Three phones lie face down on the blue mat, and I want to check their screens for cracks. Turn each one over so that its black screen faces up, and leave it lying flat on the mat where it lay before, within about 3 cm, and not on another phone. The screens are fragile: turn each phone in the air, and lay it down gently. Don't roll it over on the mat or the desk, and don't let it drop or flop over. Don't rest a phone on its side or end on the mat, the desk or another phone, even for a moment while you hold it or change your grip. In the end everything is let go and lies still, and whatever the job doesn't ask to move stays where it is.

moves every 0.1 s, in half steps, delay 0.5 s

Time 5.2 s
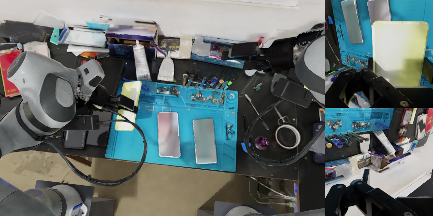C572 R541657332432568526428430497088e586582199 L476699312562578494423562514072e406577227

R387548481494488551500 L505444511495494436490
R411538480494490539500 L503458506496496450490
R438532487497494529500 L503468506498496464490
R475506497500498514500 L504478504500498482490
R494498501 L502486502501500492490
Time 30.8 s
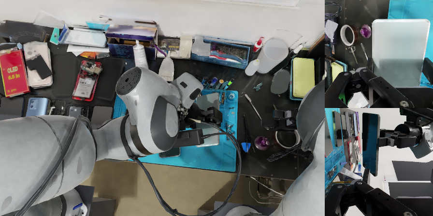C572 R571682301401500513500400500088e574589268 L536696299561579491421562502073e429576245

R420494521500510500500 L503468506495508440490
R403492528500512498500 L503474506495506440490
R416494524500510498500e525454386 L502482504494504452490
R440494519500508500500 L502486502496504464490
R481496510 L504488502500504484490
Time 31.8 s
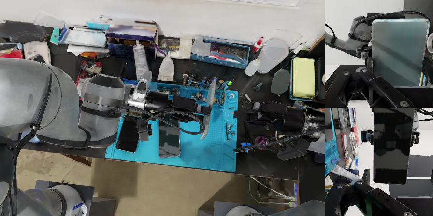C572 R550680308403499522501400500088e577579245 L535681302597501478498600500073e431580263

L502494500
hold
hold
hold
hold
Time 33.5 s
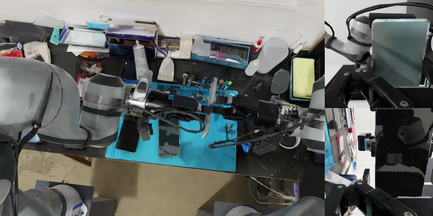C572 R533680312402500522500400500088e581578237 L535680302598500478500600500073e432580263

R500500500500500500479
R500500500500500498479
R500500500500500498479 L500500500500502500514
L500500500500502500514
L476502505500502500514
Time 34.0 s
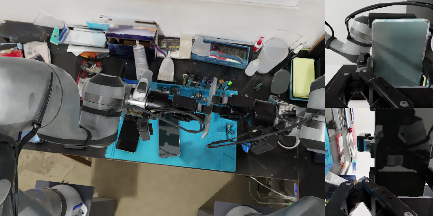C572 R532680312402499522501400500074e581578237 L535680302598500478500600500073e432580263

L451504512500500500507
R500504500499498492490 L417502518
R500512500498498482490 L403500517
R500524500496496462490 L411500516
R501536494494494446490 L427502515
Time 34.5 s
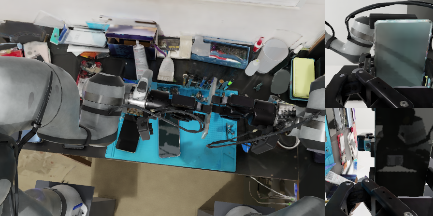C572 R532680312403501522499400500074e582578235 L535680303597500477500600500084e431580263

R501546492495492438490 L451502508
R499550488495492438490 L461502507
R502558486493492436490 L478502503
R504554485495494436490 L492502499
R508556483495494438490
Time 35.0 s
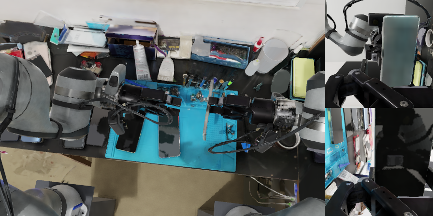C572 R533685312404520519480402502074e588578225 L515680307598500478501600500087e425579263

R512562480495494438490
R514568480493494436490
R514574482495494436490
R518590480495492436490
R520600480495494438490
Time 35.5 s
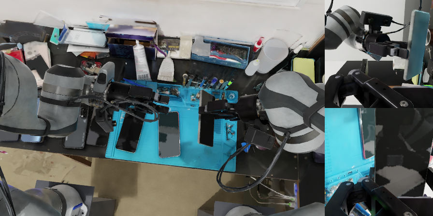C572 R533699308430570510429429502074e586579211 L509680308597499477501600500087e423579263

R516596486496496452490
R510586497500496466490
R507564505502498484490
R503548508503500494490
R499526506
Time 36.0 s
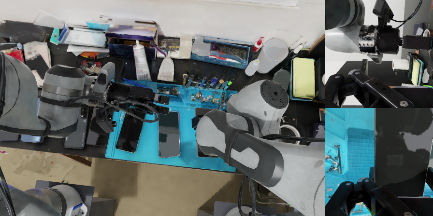C572 R537720302479598501402479498074e571576221 L509680308597500477500600500087e423579263

R498516504
R499506506
R499502506
R499498506
R498498504
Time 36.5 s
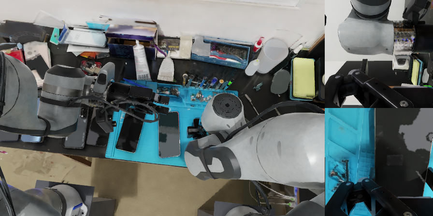C572 R539739299500600499400500496074e560578243 L509680308597500477500600500087e423579263

R498498504
R498498504
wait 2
R500502500
R500504500
R500508500
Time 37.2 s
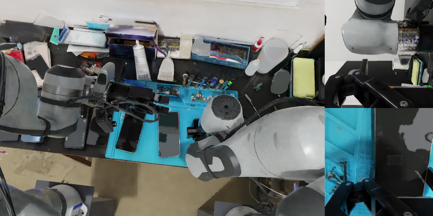C572 R539741300500600500400500496074e560579247 L509680308597500477500600500087e423579263

R500510500
R500508502
R500508500
R500500500
hold
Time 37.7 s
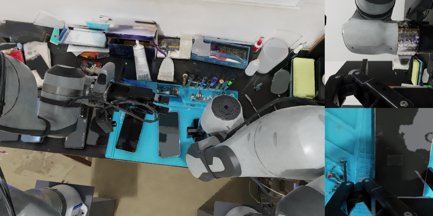C572 R539741300500600500400500496074e560579247 L509680308597500477500600500087e423579263

hold
hold
R500500500500500500514
R500500500500500500514
R500486500500500500514
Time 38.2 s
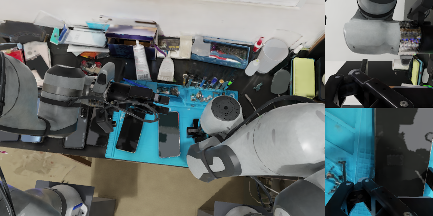C572 R539742300500600501400500496074e560580248 L509680308597500477500600500087e423579263

R500472500500500500507
R500438500
R502418496
R500396496
R499390494
R502412498
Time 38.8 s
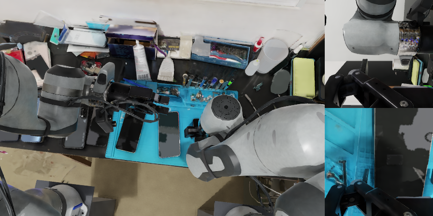C572 R539740301500600500400500496088e560579245 L509680308597500477500600500087e423579263

R502438498
R500476500
R500494500
hold
hold
